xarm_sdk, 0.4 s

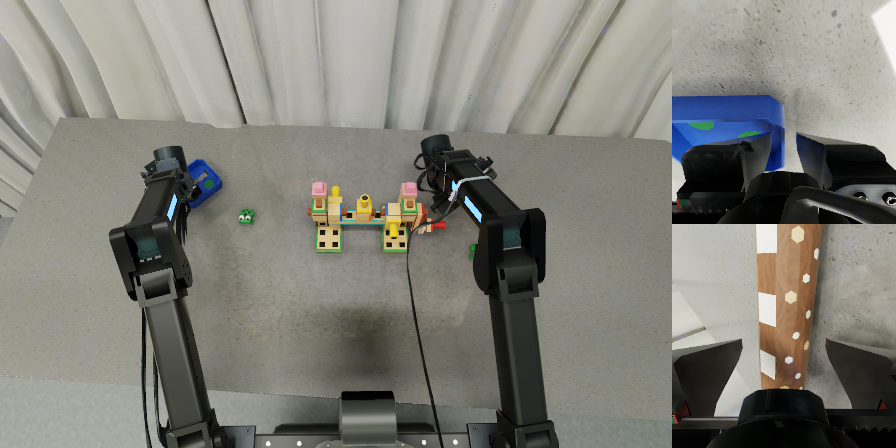R 549 -291 71, 25 -60 -76, -34 67 -65, 76. L 573 449 24, 35 36 -87, -69 73 2, 25. Camera 55 30 936, 43 1 -90, -1 -100 -2
right.set_servo_cartesian([549.1, -291.2, 71.4, -139.2, -2.3, -155.0])
right.set_gripper_position(767)
left.set_servo_cartesian([573.2, 449.3, 23.8, 178.6, 29.8, -137.3])
left.set_gripper_position(251)

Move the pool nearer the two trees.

right.set_servo_cartesian([550.1, -292.3, 73.5, -138.5, -2.1, -155.3])
right.set_gripper_position(769)
left.set_servo_cartesian([578.4, 449.3, 19.9, 179.7, 29.6, -137.7])
left.set_gripper_position(215)
